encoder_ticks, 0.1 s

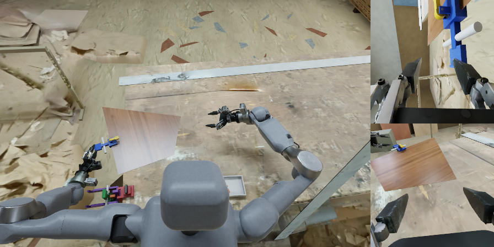R joints 23 36 -63 70 67 -2 -59, 607 -126 154, 19 88 -43, 98 -21 0, 87. L joints 60 11 29 -101 0 -1 -47, 454 544 54, 97 -4 -24, -23 2 -97, 50. Camera -113 31 1141, 57 -2 -82, 0 -100 2
2305,2452,1329,2846,2814,2023,1380,87,2732,2176,2382,900,2049,2042,1508,50

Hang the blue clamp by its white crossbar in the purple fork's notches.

2305,2452,1330,2846,2816,2026,1381,86,2740,2136,2372,930,2067,2050,1509,51
